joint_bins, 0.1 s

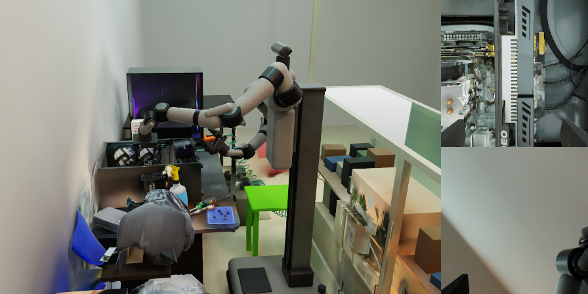R joints 29 47 -43 -131 115 -17 -71, 324 -64 245, 73 1 68, 56 56 -61, 64. L joints -52 18 -38 -69 -14 29 -79, 590 68 207, 2 -37 -93, -100 -6 0, 58. Camera 431 1800 863, -9 -94 -34, -100 10 0

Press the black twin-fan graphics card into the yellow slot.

done
